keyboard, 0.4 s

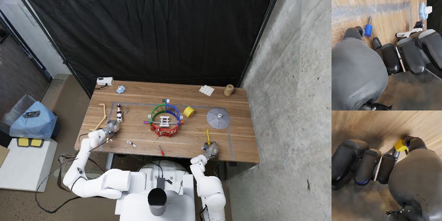R 359 1369 512, -3 88 47, -100 0 -7, 16, tips -69 -150 228, -67 -174 229, -31 -138 134, -12 -143 127, 7 -146 125. L -442 1361 659, -51 64 57, 74 0 67, 24, tips -51 154 219, -51 188 220, -18 147 127, 0 153 117, 17 159 112. Camera 1378, 1 86 51, 100 -1 0

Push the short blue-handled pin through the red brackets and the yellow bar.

R> x16 L> a6 f7 w6 x1
